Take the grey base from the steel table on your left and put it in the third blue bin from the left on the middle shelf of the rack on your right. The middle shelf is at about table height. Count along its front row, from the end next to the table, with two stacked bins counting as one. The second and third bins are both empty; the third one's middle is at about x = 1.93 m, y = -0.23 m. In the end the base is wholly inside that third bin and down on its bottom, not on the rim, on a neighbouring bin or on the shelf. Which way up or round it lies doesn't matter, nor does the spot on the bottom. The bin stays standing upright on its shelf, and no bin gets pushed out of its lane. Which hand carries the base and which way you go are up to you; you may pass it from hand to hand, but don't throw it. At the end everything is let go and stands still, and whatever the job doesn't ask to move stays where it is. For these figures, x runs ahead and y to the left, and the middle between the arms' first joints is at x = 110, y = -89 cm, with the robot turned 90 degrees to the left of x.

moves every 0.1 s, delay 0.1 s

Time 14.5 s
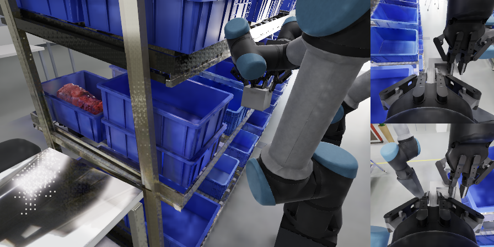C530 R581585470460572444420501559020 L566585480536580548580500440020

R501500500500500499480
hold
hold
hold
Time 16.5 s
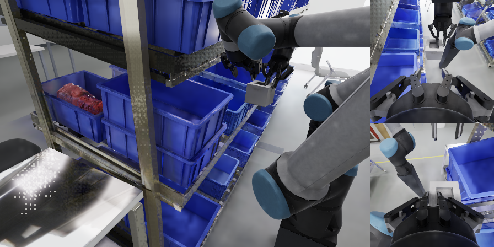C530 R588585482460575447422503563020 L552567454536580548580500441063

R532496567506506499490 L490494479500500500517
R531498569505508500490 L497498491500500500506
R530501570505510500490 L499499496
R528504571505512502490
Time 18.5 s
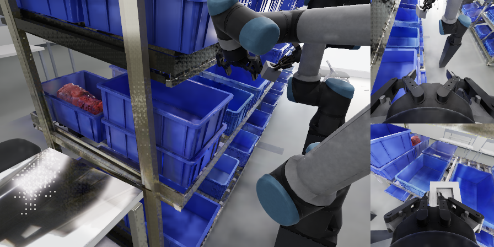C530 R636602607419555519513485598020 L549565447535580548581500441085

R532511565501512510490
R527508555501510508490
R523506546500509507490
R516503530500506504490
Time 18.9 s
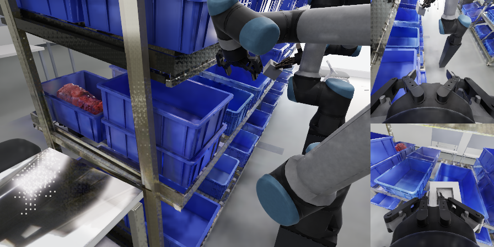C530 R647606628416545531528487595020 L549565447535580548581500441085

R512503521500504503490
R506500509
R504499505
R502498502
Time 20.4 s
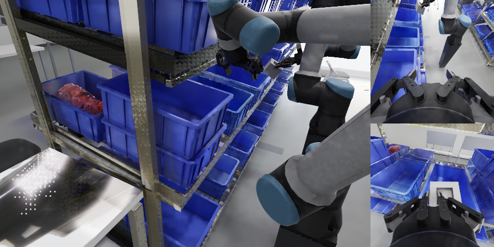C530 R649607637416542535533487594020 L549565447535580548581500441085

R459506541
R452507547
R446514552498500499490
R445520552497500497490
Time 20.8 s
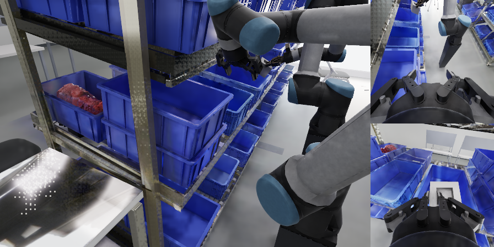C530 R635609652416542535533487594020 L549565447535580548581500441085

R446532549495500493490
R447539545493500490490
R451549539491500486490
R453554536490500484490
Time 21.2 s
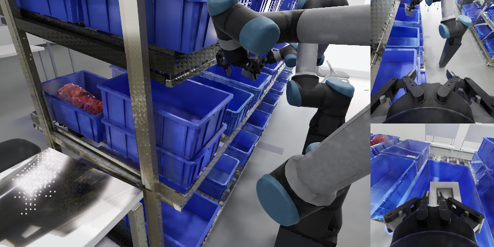C530 R617620670421552532532490594020 L549565447535580548581500441085

R457556531490500484490
R459554529491500485490
R470551519493500490490
R479549513496500494490
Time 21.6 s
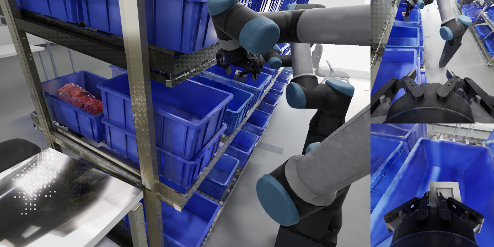C530 R602638682432569525530494595020 L549565447535580548581500441085

R490540504
R493530502
R496521500
R496518500
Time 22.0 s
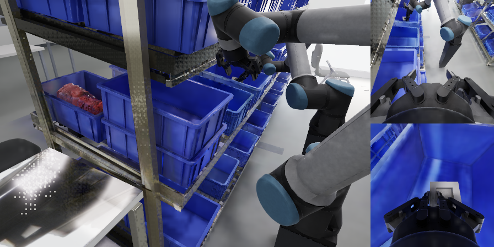C530 R599651685435572524530495595020 L549565447535580548581500441085

R496515500
R496514500
R497510500
R498506499
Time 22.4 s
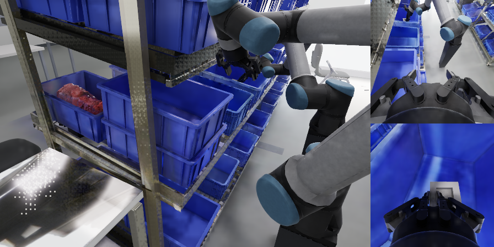C530 R598655685434572524530495595020 L549565447535580548581500441085

R498503498
R498503498
R499502499
R499503499
R499502499
R499502499
hold
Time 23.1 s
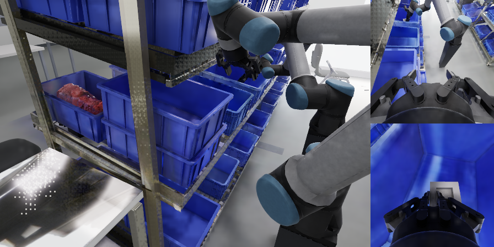C530 R597656685435572524530496595020 L549565447535580548581500441085

hold
R500500499500500500518
R500500499500500500518
R500500500500500500518
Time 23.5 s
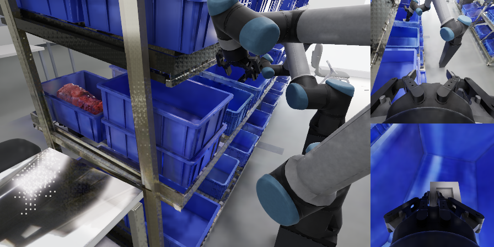C530 R597656685435572524530496595023 L549565447535580548581500441085

R500499501500500500511
R503495499
R505490498
R511479495
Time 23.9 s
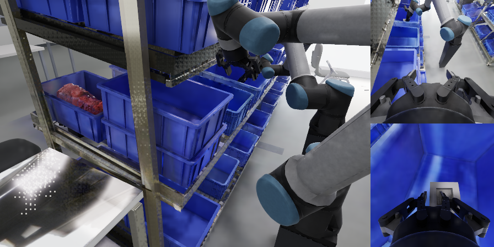C530 R598656685435572523530496595037 L549565447535580548581500441085

R516471494
R522464488502500503505
R525462485503500504505
R532455478504500506513
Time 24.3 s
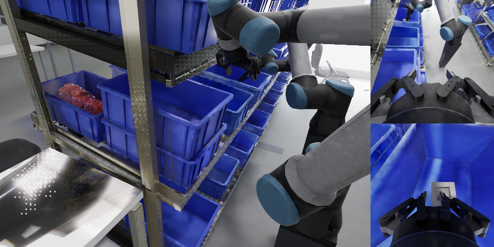C530 R603647681433571524530496595040 L549565447535580548581500441085

R538448474505500507509
R545445468506500508516
R547446465506500507509
R551452460504500505518
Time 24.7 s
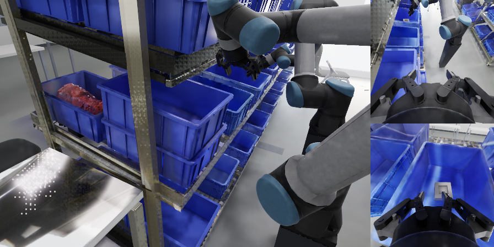C530 R616630671428563528531494595055 L549565447535580548581500441085

R552457457503500504510
R553466455502499502518
R553471454502499501509
R546477460502500500514
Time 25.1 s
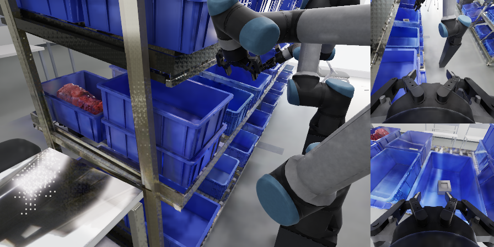C530 R634616655425559529531493595072 L549565447535580548581500441085

R539480466501500500507
R525487478501500500508
R518491485
R508496493
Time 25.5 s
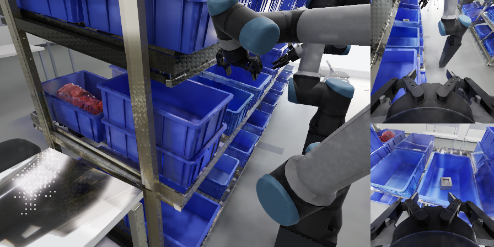C530 R647610643425559529531493595084 L549565447535580548581500441085

R505496497
R502498500
R502498500
R502498500
R502498500
hold
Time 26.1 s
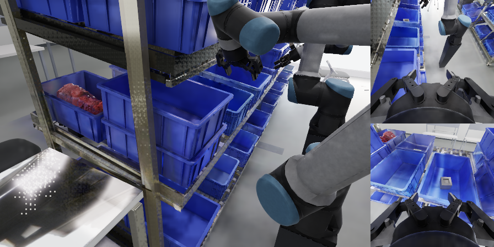C530 R648609642425559529531493595085 L549565447535580548581500441085

hold
hold
hold
hold
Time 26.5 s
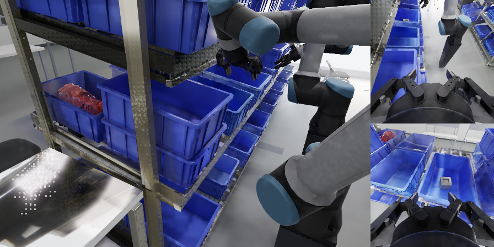C530 R648609642425559530531492595085 L549565447535580548581500441085

hold
hold
hold
hold
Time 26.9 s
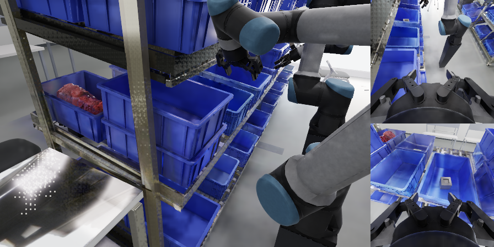C530 R648609642425559530531492595085 L549565447535580548581500441085

hold
hold
hold
hold
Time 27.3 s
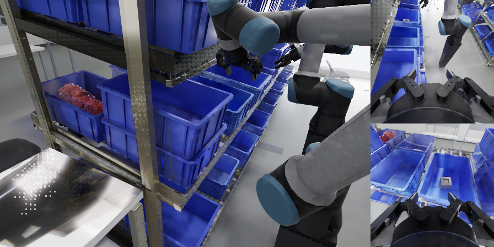C530 R648609642425559530531492595085 L549565447535580548581500441085

done
